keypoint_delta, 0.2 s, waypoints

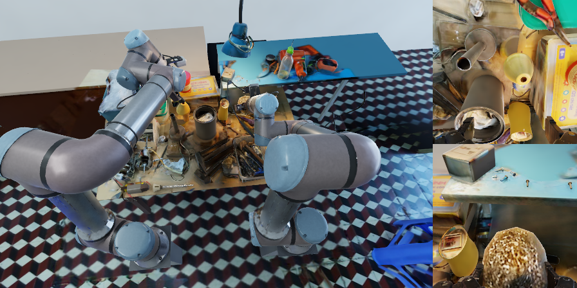R 145 851 713, -11 78 62, 98 0 18, 73. L -154 744 695, 40 91 5, -7 -2 100, 87. Camera 1006, -1 86 50, 100 1 0

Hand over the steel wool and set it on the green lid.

R494487495505500490458500499 L512500502503503497491501488
